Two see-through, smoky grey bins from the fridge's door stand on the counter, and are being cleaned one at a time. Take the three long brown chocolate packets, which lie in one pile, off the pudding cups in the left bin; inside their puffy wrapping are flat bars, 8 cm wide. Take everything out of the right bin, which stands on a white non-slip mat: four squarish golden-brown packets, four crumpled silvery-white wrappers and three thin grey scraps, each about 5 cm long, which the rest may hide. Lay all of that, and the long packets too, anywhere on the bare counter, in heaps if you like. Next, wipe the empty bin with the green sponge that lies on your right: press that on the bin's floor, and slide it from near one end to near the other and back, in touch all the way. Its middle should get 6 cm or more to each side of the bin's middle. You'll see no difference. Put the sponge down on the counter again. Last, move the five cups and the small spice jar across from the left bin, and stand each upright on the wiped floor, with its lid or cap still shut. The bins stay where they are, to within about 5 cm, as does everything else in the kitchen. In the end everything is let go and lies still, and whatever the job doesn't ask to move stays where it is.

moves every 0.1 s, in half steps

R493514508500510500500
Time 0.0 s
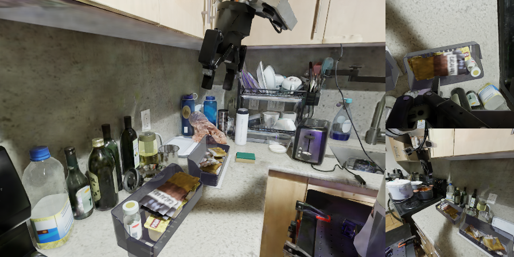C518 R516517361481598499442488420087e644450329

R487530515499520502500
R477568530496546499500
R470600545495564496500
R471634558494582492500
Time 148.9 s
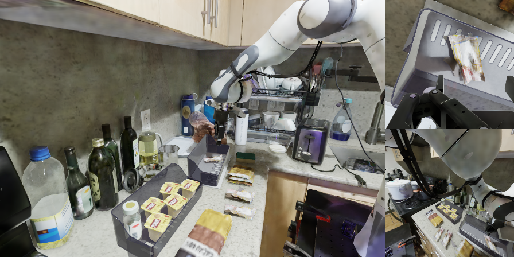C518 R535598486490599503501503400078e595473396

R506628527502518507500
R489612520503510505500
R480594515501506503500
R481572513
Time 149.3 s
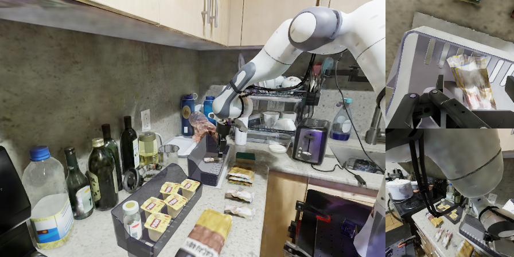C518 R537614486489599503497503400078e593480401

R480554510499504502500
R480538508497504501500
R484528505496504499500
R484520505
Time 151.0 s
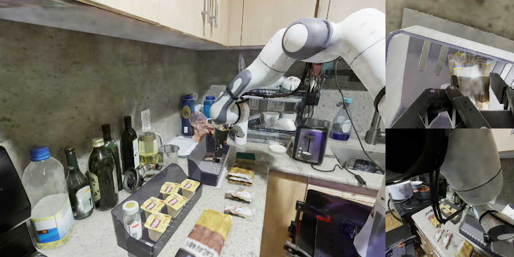C518 R536620486490599501495500400047e591485404

R503500497500500500460
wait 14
R503480497
R503460497
R503418497498500499490
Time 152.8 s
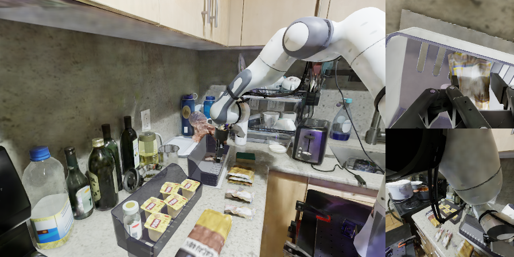C518 R536620485490600500495500400046e591485404

R503376499
R502358486
R505358472498502499490
R505392432504506501490
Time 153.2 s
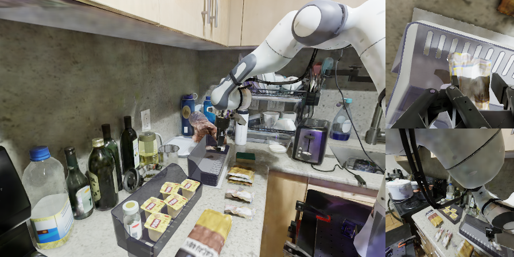C518 R536603484490600500494500400046e594475398

R503424400507510504490
R504454358507512504490
R504468335509514505490
R509472320508516507490
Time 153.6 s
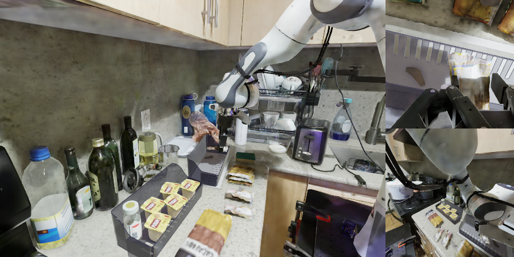C518 R536598465490599502489501401046e597464386

R511470314508518507490
R516468311506518506490
R518466312506518506490
R518466312506518508490
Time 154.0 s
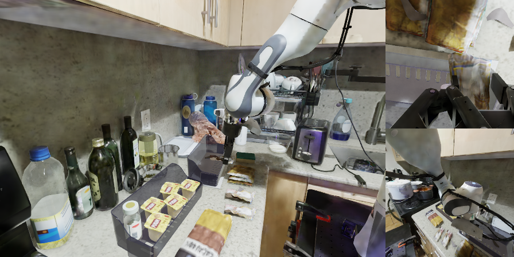C518 R538598437489599504481502402046e602455371

R515466313506518508490
R514472315506518508490
R512476317504518508490
R509506339504518508490
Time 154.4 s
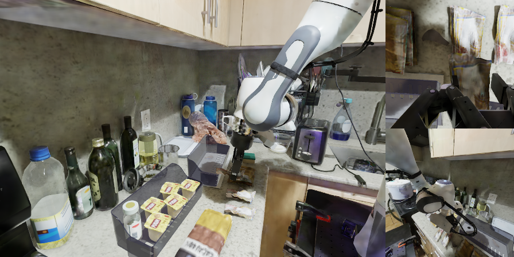C518 R541598408488599504473501404046e607449358

R505534363504516508490
R500562411504512508490
R492580449502508507490
R482576484502504507490
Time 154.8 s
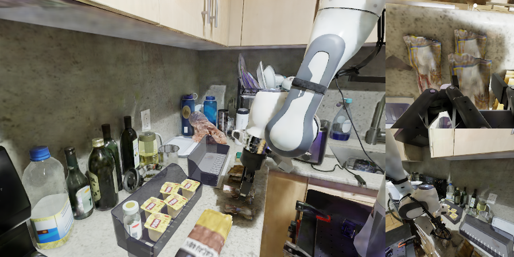C518 R545606392487599506467502405046e605450355

R474570502
R476554509499500502490
R478542510498500499490
R481528506497500495490
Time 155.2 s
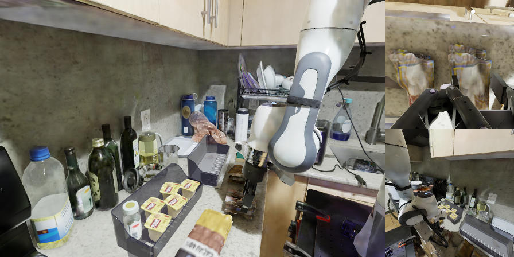C518 R547615390488599505467501406046e597453362

R489522503496500492490
R484512505497500495518
R479506508499500497518
R475502513498500499518
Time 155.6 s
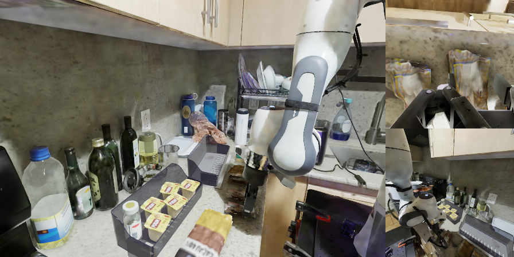C518 R549617389491599504467500406057e595454363

R474500515500500500511
R474500515
R472500514
R475500511
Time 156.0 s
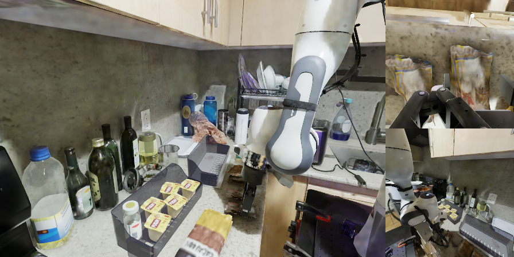C518 R547617390490599504467500406064e595454363

R483502507
R492502504
hold
hold
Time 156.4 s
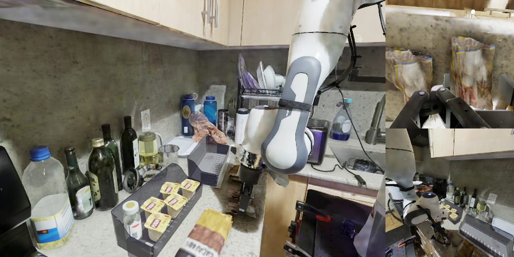C518 R545617391491599504467500406064e593455364

hold
hold
hold
hold
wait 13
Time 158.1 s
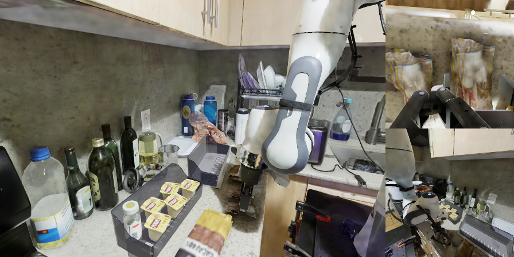C518 R546617390491599504467500406064e594455363

hold
R501480496498500499523
R504462495499500497523
R508420496497500497520
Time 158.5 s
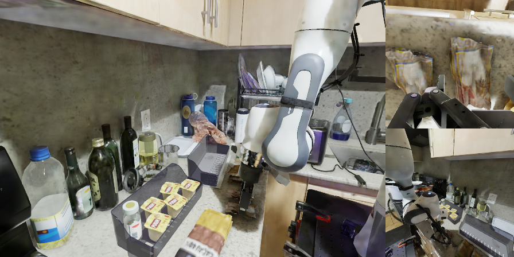C518 R546615390491600503467500406081e597453361

R511384499496500494511
R499364527
R490358556
R468388605
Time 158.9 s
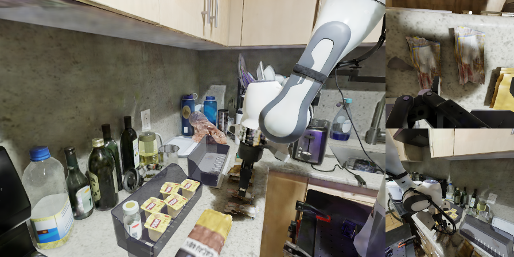C518 R545598394493600502466500406087e611448351

R451422644
R444462675500492500500
R441494691498488499500
R447516699497482497500
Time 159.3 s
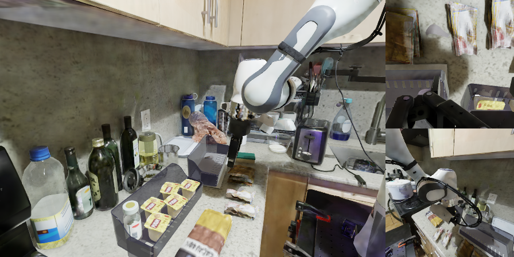C518 R539586412490599504466501406087e614447352

R452530703496476494500
R462536704496470494500
R469536704496464494500
R476536702497462497500
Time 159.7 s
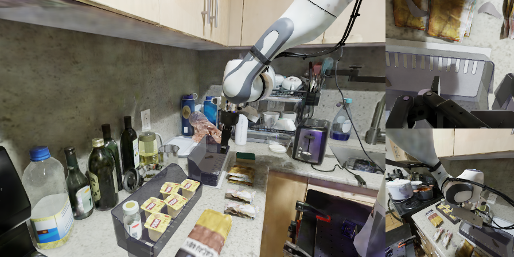C518 R536586444492600505478503402087e603453368

R478536701497460497500
R480536696496460499500
R480536689494460498500
R479534668494464500500
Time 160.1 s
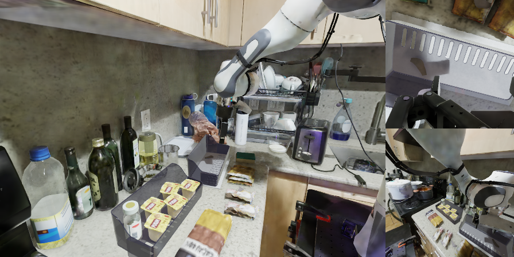C518 R536587470494600504495504400087e597462382

R477534648496468501500
R473534613495474503500
R473532588497480503500
R473530563497484503500
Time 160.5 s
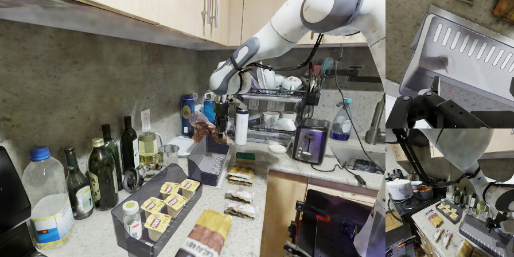C518 R535588486494600504505505400087e594469391

R474526548498488506500
R479524531496490505500
R485524520496492505500
R487524513494492504500
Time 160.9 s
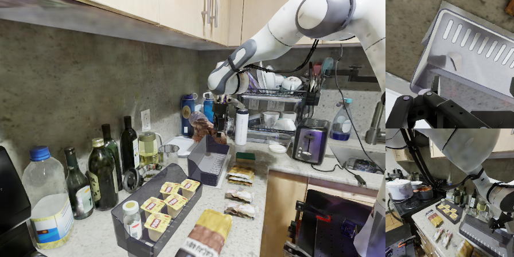C518 R534588490494600505507506400087e592472393

R489524509494492504500
R489524509494494504500
R489524507494494504500
R489522507497496503500
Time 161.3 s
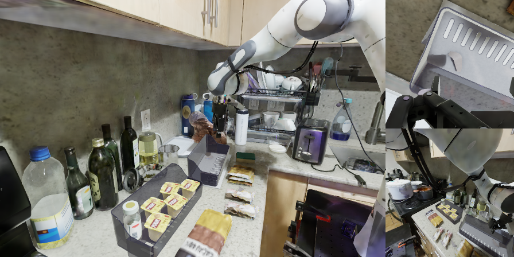C518 R533589490493600504509505400087e592473395

R492518506
R492508504
R494500500
R496496499
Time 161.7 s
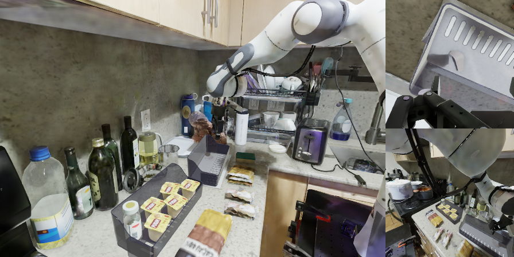C518 R532591491492600503510504401087e592475396

R501494498
R503496497
R503496497
R503498497
R503498497
R503498497
R503498497
R503498497
R503498497
R503498497
R504498495
R504498495
R504498495
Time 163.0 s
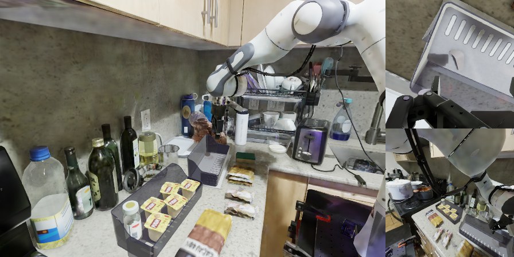C518 R532591491492600503510504401087e592475396

R503500497
hold
hold
hold
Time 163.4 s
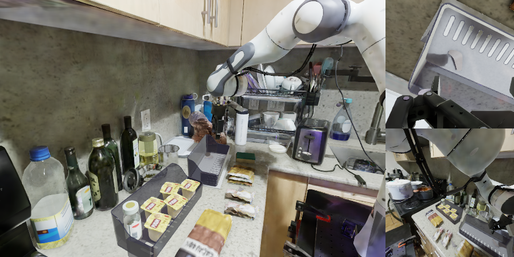C518 R532591491492600503510504401087e592474396

hold
hold
R489516515508498502463
R481530527513496506463
R469568536520492509467
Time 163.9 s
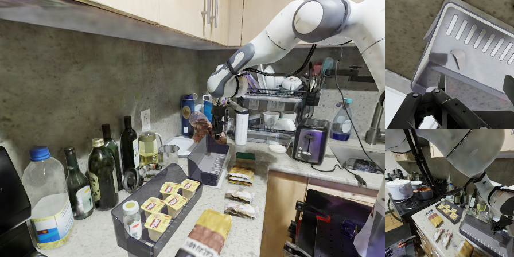C518 R532592492491599506510507401069e592475396

R462606540523490507476
R463624534519490506485
R469628530512492502495
R477610524506492500500
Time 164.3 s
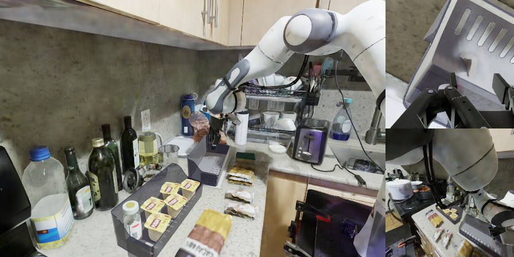C518 R529605494488599513511514402050e589481400

R480590523504494499500
R482566523503494499500
R482552522
R486536517501494498500
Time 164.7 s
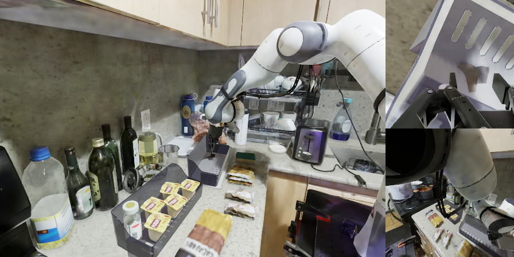C518 R529616494489599512512513402050e586487403

R487528513
R488520511501494498500
R488516511
R488514511
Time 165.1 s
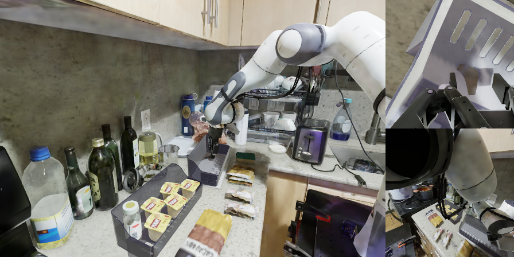C518 R529617494490599511512512402050e586488403

R490514511
R490514511499496497500
R491514510
R492512506498498499460
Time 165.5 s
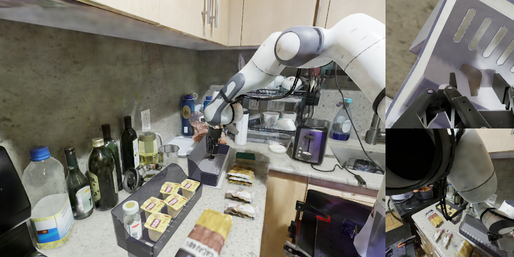C518 R528619495490599511514513402048e586490404

R494508504498498499460
R497502501499500502460
R500500500499500502463
R503500499499500502472
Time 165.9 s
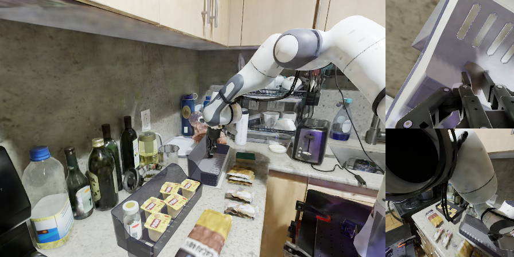C518 R527619496490599511514512402021e585491405

R505502497500500500479
R505502497500500500479
R505502497500500500479
R505502497
R505502497
R505502497
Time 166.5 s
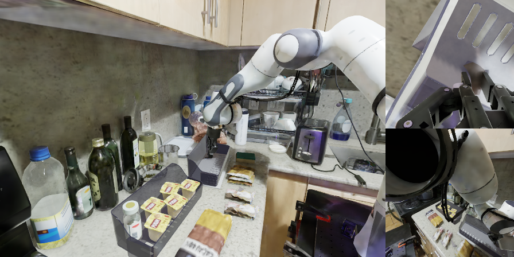C518 R527619496490599511514512402020e586490405

R505502497
R505502497
R505502497
R505502497
R505502497
R505502497
R505502497
R505502497
R505502497
R505484491
R504466487
R506428481498500499490
R506390477
R511368466496502499490
R517362455498506499490
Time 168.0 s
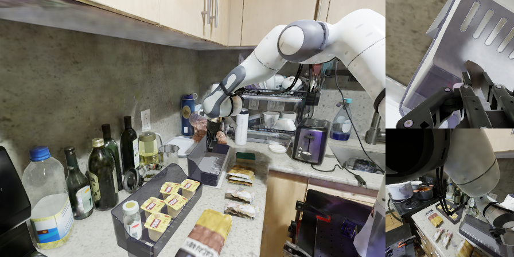C518 R526608496489599511515512402019e587485402

R527388425502514501490
R536418398506522502490
R547448362505530504490
R556466337507536504490
